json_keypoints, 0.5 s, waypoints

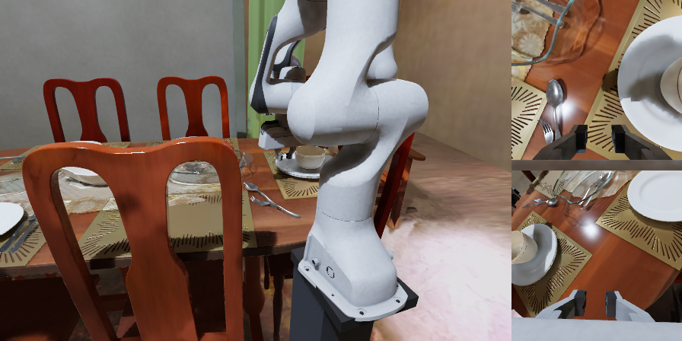R 436 -266 160, -9 33 -94, 90 -38 -22, 22. L 237 126 109, 4 6 -100, -58 -81 -7, 27. Camera -32 1017 465, 36 -84 -40, -92 -39 0
{"right": {"points": [446.6, -305.9, 273.2, 417.4, -258.3, 164.9, 455.0, -274.3, 155.9]}, "left": {"points": [231.4, 119.0, 228.5, 223.1, 107.1, 107.1, 250.1, 145.2, 110.5]}}

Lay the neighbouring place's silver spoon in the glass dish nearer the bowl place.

{"right": {"points": [446.5, -305.7, 273.4, 416.2, -257.8, 165.4, 455.7, -274.5, 155.9]}, "left": {"points": [283.1, 230.6, 171.6, 270.6, 211.2, 51.5, 296.6, 250.9, 51.7]}}
